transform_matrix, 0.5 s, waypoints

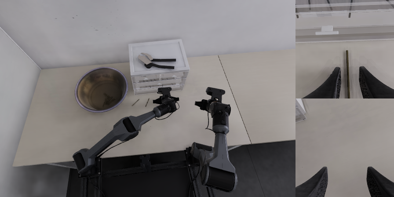R 221 -376 196, 48 -18 -86, -33 -94 2, 50. L 372 -167 30, 62 1 -78, 1 -100 0, 22. Camera -115 -32 988, 46 -2 -89, -9 -100 -2
right matrix: 0.812 -0.333 0.479 0.221 -0.277 -0.943 -0.185 -0.376 0.513 0.017 -0.858 0.196; gripper: 0.050
left matrix: 0.783 0.011 0.622 0.372 0.007 -1.000 0.009 -0.167 0.623 -0.003 -0.783 0.030; gripper: 0.022

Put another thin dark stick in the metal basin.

right matrix: 0.820 -0.328 0.469 0.221 -0.274 -0.944 -0.182 -0.376 0.503 0.021 -0.864 0.196
left matrix: 0.784 0.015 0.621 0.374 -0.003 -1.000 0.028 -0.163 0.621 -0.024 -0.783 0.026
